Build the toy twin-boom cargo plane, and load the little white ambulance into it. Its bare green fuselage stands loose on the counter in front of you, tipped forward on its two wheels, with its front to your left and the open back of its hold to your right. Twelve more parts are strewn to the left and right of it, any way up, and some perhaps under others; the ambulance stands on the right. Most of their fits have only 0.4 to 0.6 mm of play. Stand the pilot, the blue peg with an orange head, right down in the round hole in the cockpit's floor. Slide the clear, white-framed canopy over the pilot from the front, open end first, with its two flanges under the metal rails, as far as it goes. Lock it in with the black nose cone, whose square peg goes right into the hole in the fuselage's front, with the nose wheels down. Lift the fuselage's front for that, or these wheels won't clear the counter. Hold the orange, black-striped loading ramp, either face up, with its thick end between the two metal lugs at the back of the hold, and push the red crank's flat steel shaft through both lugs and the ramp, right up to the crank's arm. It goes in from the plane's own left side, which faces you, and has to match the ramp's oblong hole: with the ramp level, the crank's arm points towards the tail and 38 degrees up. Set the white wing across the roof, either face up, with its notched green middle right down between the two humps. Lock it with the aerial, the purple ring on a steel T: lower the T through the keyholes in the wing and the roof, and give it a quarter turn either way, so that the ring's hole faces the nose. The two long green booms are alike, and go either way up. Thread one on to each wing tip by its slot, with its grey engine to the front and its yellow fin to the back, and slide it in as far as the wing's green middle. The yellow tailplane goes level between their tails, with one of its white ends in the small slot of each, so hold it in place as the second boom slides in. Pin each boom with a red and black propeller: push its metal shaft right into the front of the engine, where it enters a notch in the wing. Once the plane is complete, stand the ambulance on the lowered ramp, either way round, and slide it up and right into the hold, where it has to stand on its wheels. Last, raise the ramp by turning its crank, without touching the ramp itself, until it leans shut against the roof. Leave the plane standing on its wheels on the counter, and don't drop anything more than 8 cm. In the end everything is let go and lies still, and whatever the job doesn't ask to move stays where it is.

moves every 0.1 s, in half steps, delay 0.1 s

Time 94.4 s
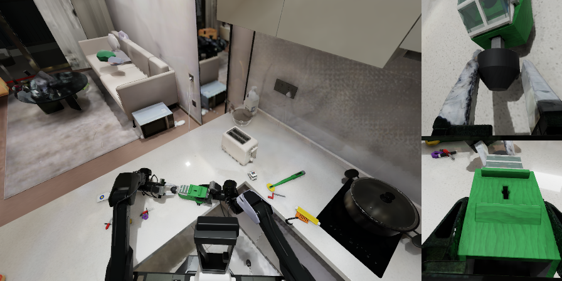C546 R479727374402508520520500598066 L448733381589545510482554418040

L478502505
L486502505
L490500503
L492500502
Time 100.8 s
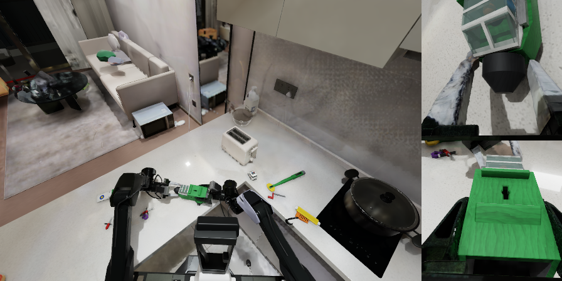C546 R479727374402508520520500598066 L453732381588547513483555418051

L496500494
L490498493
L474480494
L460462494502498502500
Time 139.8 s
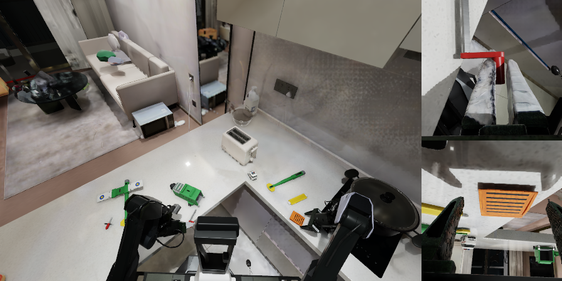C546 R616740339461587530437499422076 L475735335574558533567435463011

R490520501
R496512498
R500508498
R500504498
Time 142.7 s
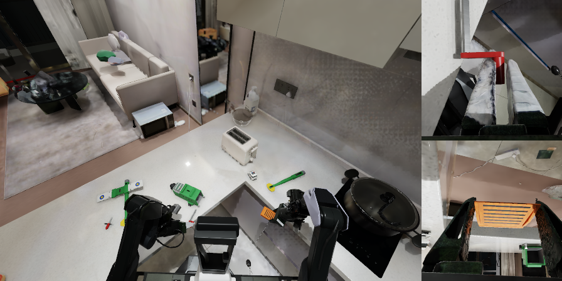C546 R574740346460588525442497419053 L475735335574558533567435463011

R357490528506486502490
R358490530506486502490
R357492528506486502490
R357492525504486502490
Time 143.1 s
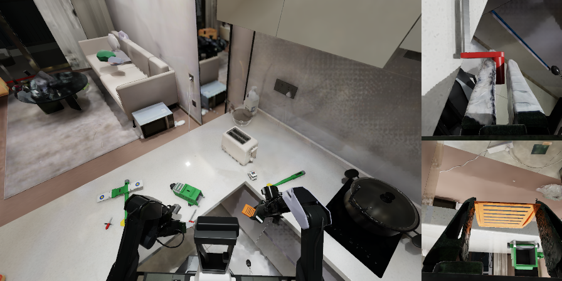C546 R550740350460589523446498416053 L475735335574558533567435463011

R355494523504486502490
R355496523504486502490
R357498523502488502490
R359498522502488502490
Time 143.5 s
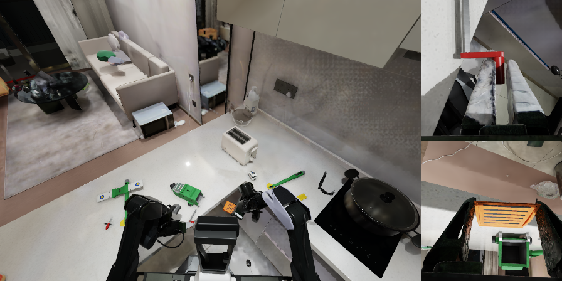C546 R525739355459588522451499413053 L475735335574558533567435463011

R377502521502490502490
R395506518502492502490
R433508514
R459506510
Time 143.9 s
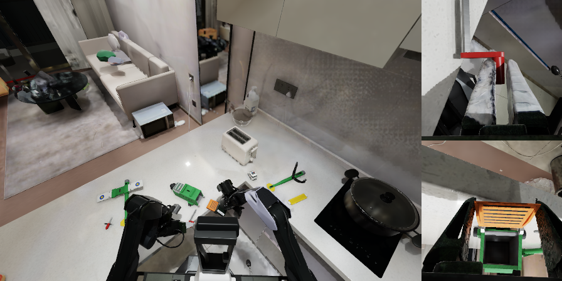C546 R504740358458588521456500410053 L475735335574558533567435463011

R482500507
R492494506
R496490508
R496488508
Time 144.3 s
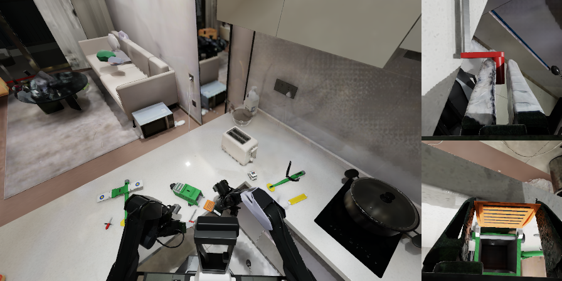C546 R501742359458589520456499410053 L475735335574558533567435463011

R496488506
R494488506
R496490506
R498492504
R498494502
R498496502
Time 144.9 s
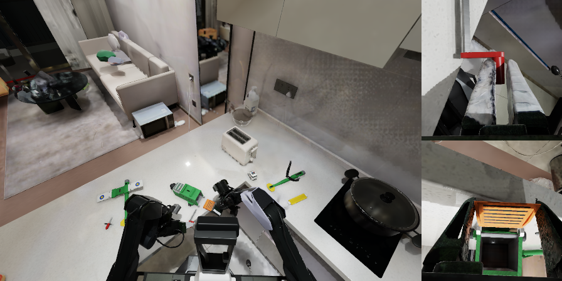C546 R501741359458588521456500410053 L475735335574558533567435463011

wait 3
R496498500500500502490
R492498502500502504490
R488500503
R484502503
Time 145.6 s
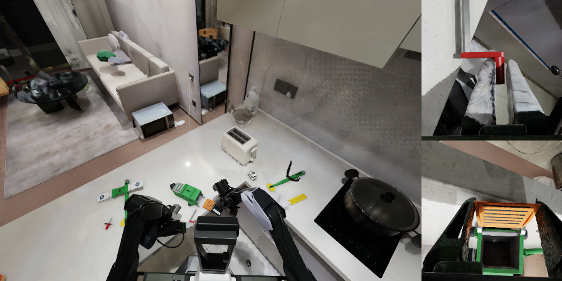C546 R500741360457588521455499411053 L475735335574558533567435463011

R484502503
R488506499
R494506496
R496506496
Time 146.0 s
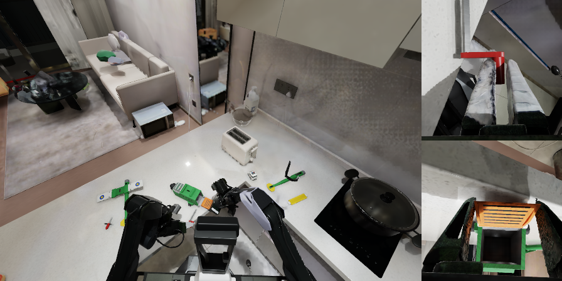C546 R498740361456587522455500411053 L475735335574558533567435463011

R498506498
R498506498
R500506496
R500506496
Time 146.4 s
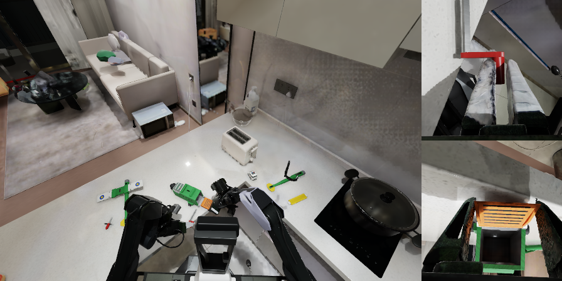C546 R497740361456587522455499411053 L475735335574558533567435463011

R500504496
R500504498
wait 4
R502500500
R502498498
R502500500
hold
hold
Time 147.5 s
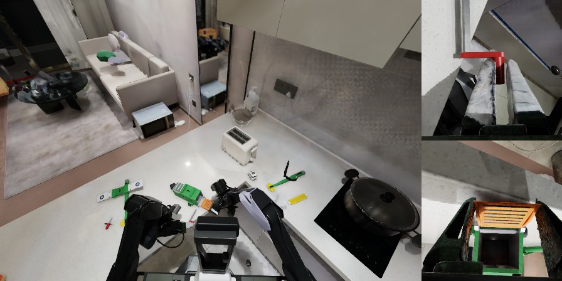C546 R498741360456587521455499411053 L475735335574558533567435463011

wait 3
R500500500498500498490
R498498498498502496490
hold
R496498498
R492500500
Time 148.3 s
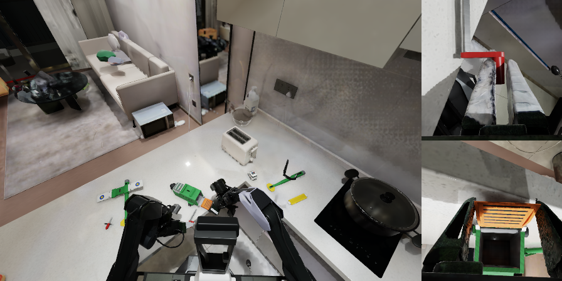C546 R498740360457588521454499411053 L475735335574558533567435463011

R488500503
R484502505
R482504505
R484504505
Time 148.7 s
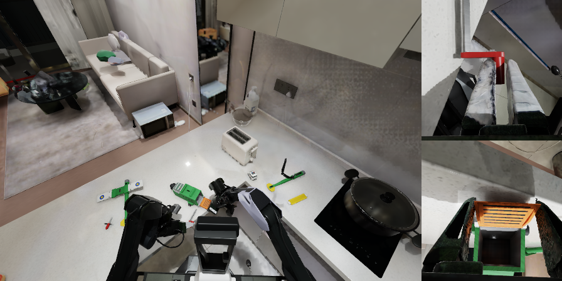C546 R496740361457588521454499411053 L475735335574558533567435463011

R488506503
R494504500
R498504498
hold
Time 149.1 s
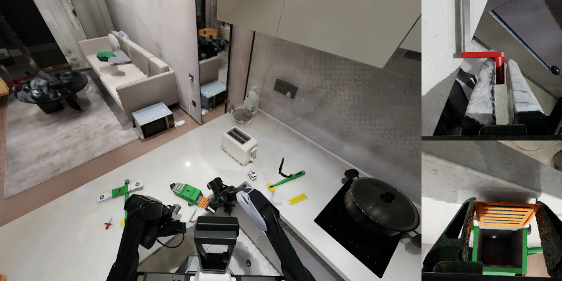C546 R494740362457588521454499411053 L475735335574558533567435463011

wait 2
R500502498498500496490
R502500500
R502498504
R504500502
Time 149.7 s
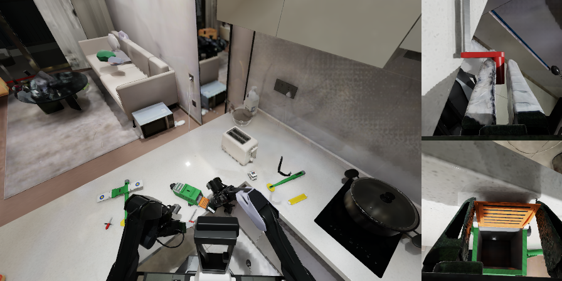C546 R494740362459589520454499411053 L475735335574558533567435463011

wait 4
L504498502498498502490
L508498504498494502490
L511498511
L509502514
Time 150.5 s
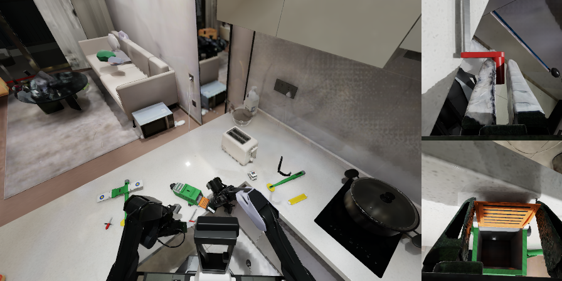C546 R494740362459589520454499411053 L476735335573559534568436465011

L507502514
L505502512
L502500508
hold
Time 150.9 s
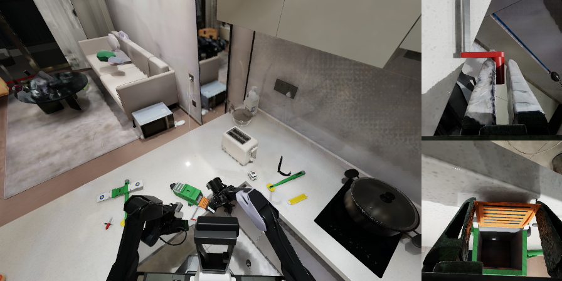C546 R494740362459589520454499411053 L477735337573559534568435465011

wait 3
L498504500
L496506498
L496506498
L498508496
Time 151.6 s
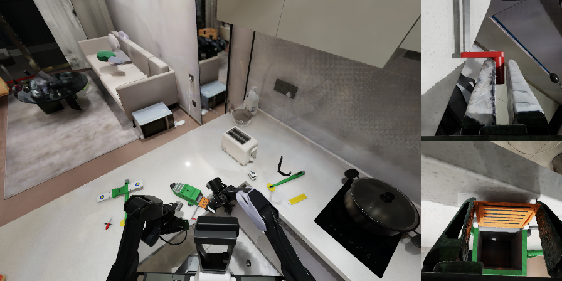C546 R494740362459589520454499411053 L477735338574558535568435464011

L498506496
L498506496
L498504498
L498504498
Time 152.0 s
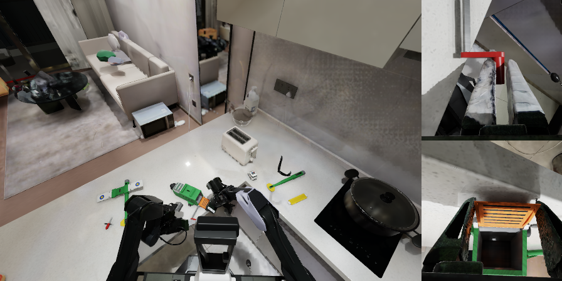C546 R494740362459589520454499411053 L477735337574558535568435465011

hold
hold
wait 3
L500500502500500500507
hold
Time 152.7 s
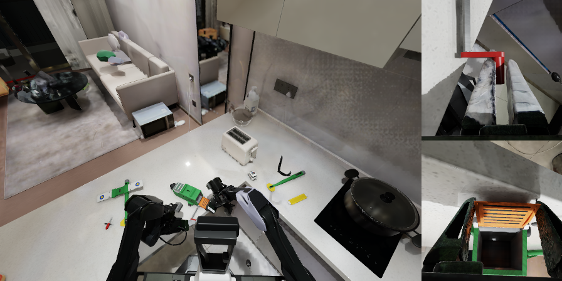C546 R494740362459589520454499411053 L477736337573559534568436465011

L502498504
L504496506
L507496514
L509494517
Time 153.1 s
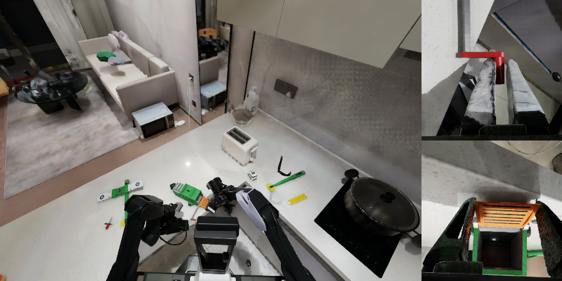C546 R494740362459589520454499411053 L477736338573560534568436466011

L511494519
L511494519
L511490519
L509488519
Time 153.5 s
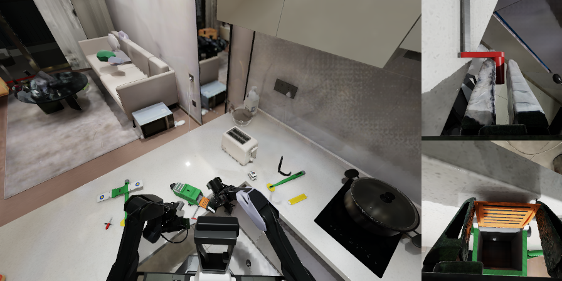C546 R495740362459589521454499411053 L478737339573561532569435467012

L507488516506500498500
R496500496 L507488516506500498500
R496500498 L507488514506500498500
R496500496 L505488514506500498500
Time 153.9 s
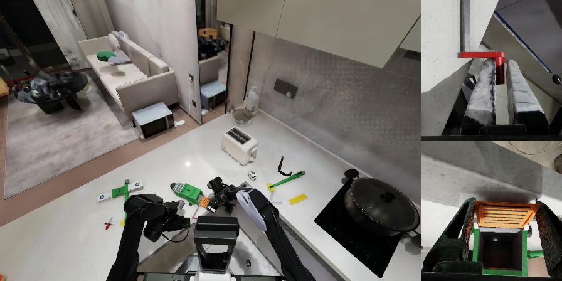C546 R495740363460589521453500412053 L479737340573561532569435467012

R496500496 L505488514506500498500
R496500496 L505488514508500498500
R496500498 L505488514506498498500
R496500496 L505490512506498498500
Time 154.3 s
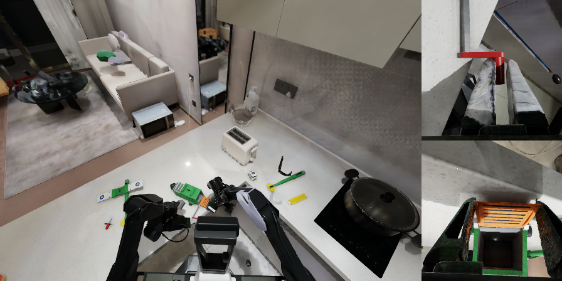C546 R495740363460589521453500412053 L479737340573561531569435467012

R498500496 L503490512506500498500
R496500496 L503492510
R496498496 L502494508
R496500494 L502494506
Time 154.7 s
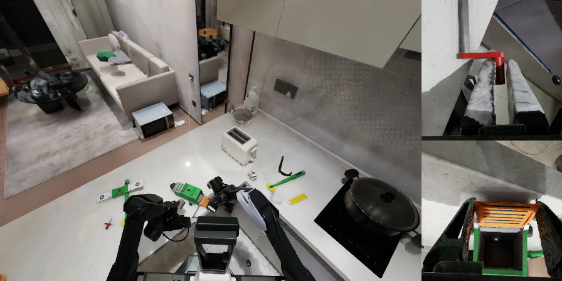C546 R495740363460589522453500412053 L479737340573560532568435466012

R496500494 L502494506
R496500494 L500496504
R496498494 L500496504
R496498496 L500496504
R496500496 L502496504
R498500494 L500496504
R498500494 L500496504
R496500496 L500496504
R496500496 L500496504
R496500496 L500496504
R498500496 L496496496
R498500494 L491498486
R498500496 L489500479
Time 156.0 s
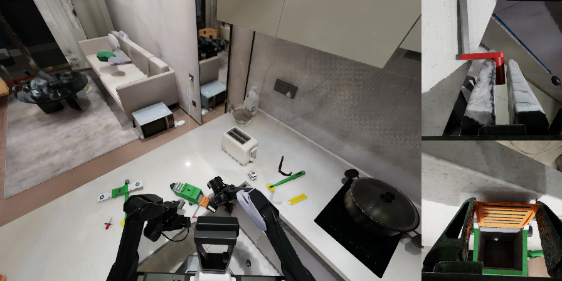C546 R495740363459589521453500412053 L479736340573559533568435465012

L486504475
R502500504 L486508471
R507500510 L486514461492502502500
R511500513 L490516463490502503500
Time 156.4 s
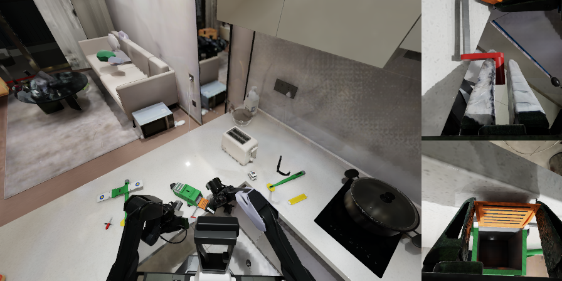C546 R493740361458589519455498411053 L477734340574556538568436463012

R513502513 L494518466488504503500
R511502511 L496520470486504505500
R509500512 L496522472486506505500
R507500510 L496520472488506503500
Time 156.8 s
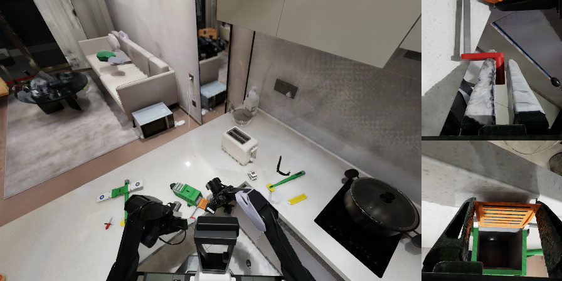C546 R493740361458589519455498410053 L476733339573556539568437463012

R507500510 L496520470488504503500
R506500508 L498518474488504503500
R506500508 L499514482492502502500
R506500508 L498508494
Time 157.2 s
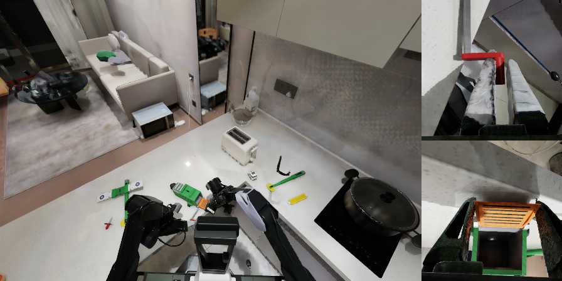C546 R493740361458589519455498410053 L476735336574557535567436464012

R506500506 L498504498
hold
hold
hold
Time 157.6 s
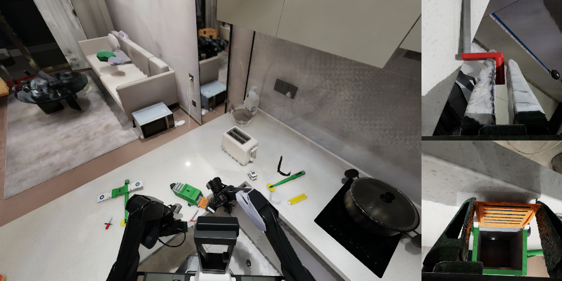C546 R494740362459589520455499411053 L476735336574558535567435464012

L504506504508498502490
L504506504508500502490
L504508498
hold
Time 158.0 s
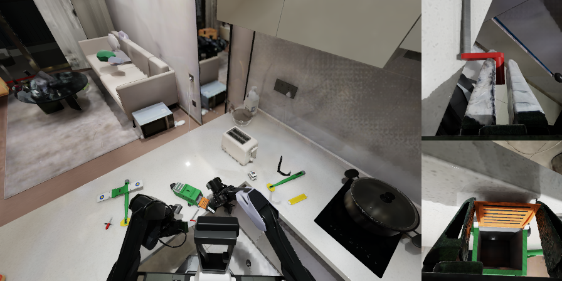C546 R494740362459589520455499411053 L477736336573557537568437463011

hold
hold
L500500500500500500508
hold
L500500500496504502500
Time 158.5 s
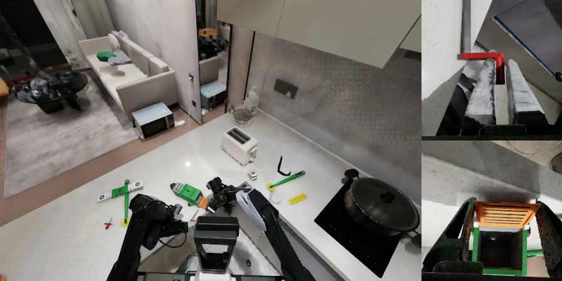C546 R494740362459589520455499411053 L476736336573557537568437463011

L500498500490508505500
L500494504488510505500
L498494506490510505500
L498494506490510507500
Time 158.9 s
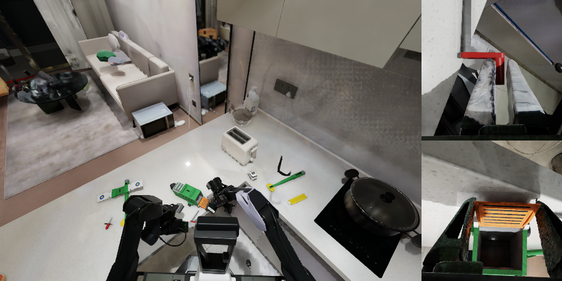C546 R494740362459589520455499411053 L477737335573562528568437462012

L498496504488508507500
L498496504488508507500
L498496504490510507500
L498496504494504502500
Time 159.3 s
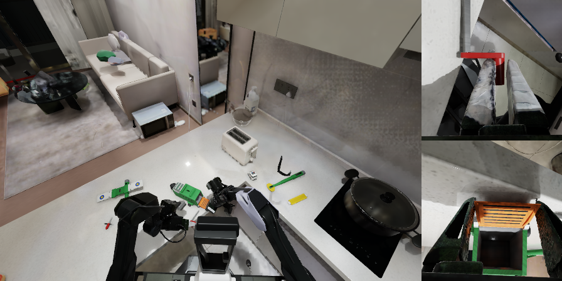C546 R494740362459589520455499411053 L477737335572567517568437462012

L498496504
L498498504
hold
L498498502
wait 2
R498500500 L498498500502498498490
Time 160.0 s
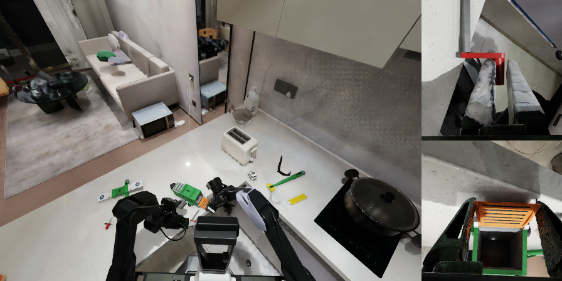C546 R494740362459589520455499411053 L477737336572568515568437462012

R496502500 L496498500502494494490
R498502502 L494496498505490490490
R500504504 L492498496507488486490
R500502504 L492504492503492488490
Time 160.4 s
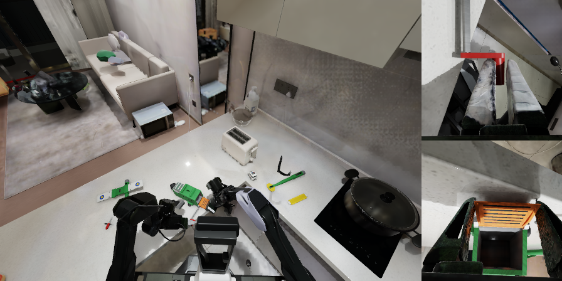C546 R494740362459589520455499411053 L476735336575563521566434463011

L492506492502494492490
L494504496
L498504496
L500504498
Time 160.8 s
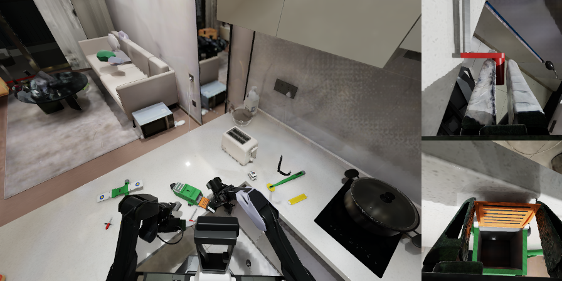C546 R494740362459589520455499411053 L475735335577558525564431464011

hold
hold
hold
hold
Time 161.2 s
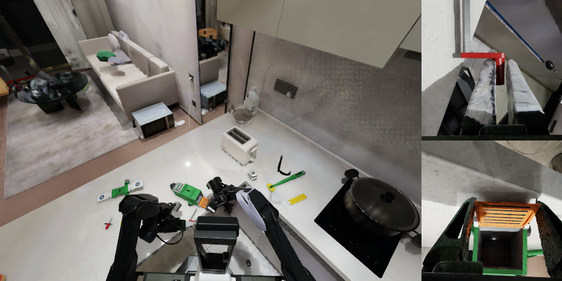C546 R494740362459589520455499411053 L475735335577558525564431465011

hold
L502500502500498502490
L506500504500496502490
L508498508
L511498511
L509496514
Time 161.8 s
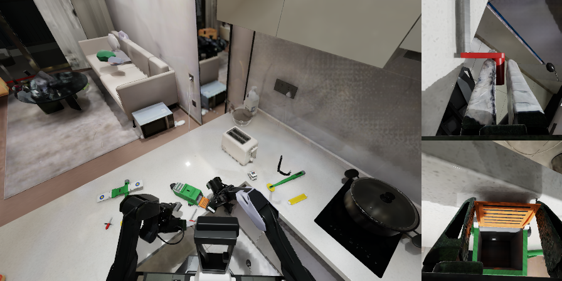C546 R494740362459589520455499411053 L476736336576559526565432466011

L507498512
L504498506
L502496504
hold
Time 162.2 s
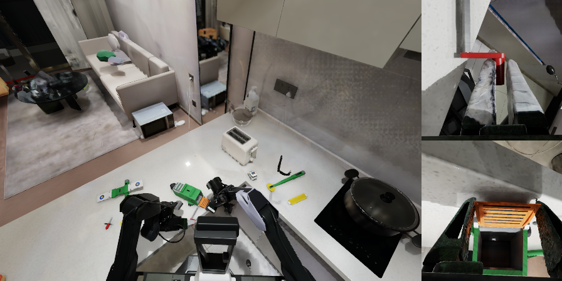C546 R494740362459589520455499411053 L477736337576559526565432466011

hold
L502496502
L502496502
hold
hold
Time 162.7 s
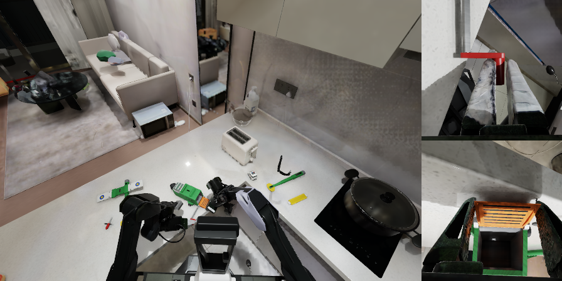C546 R494740362459589520455499411053 L477736337576559526565432466011

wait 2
L500500502
hold
L502500506
L504500508
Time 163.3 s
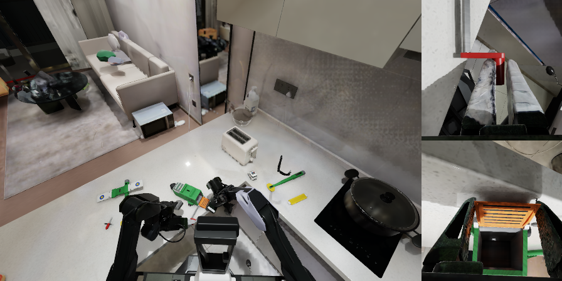C546 R494740362459589520455499411053 L477736338576559526565432466011

L505500512
L507500514
L505500512
L505500510
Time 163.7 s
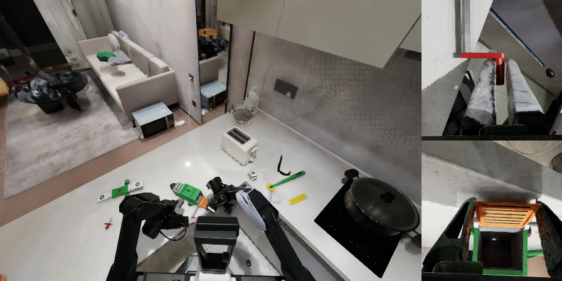C546 R494740362459589520455499411054 L478736340576559526565432466011

L500500506
hold
hold
hold
